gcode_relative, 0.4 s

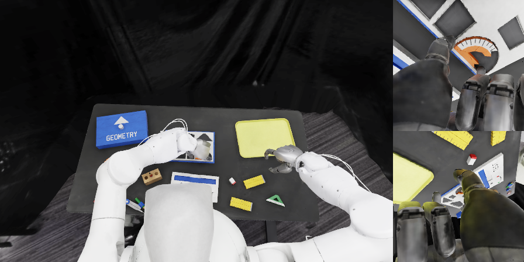R 389 -359 154, -4 26 -96, -99 -14 0, 40, tips -48 -73 200, -47 -122 200, -22 -77 99, -3 -78 93, 16 -85 82. L 475 -48 30, 26 3 -97, 0 -100 -3, 61, tips -55 59 200, -57 131 199, -28 75 100, -8 77 94, 9 86 86. Camera 78 -28 1154, 43 -1 -90, -1 -100 0

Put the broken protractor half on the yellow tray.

T1 G91 G1 X0.0 Y0.0 Z0.0 A0.0 B0.0 C0.0 S39.7
T2 G91 G1 X-2.6 Y-0.6 Z-5.1 A0.0 B0.0 C0.1 S51.9
T2 M100 (thumb) 1.9 4.1 -0.4
T2 M100 (index) 2.2 -5.4 -0.2
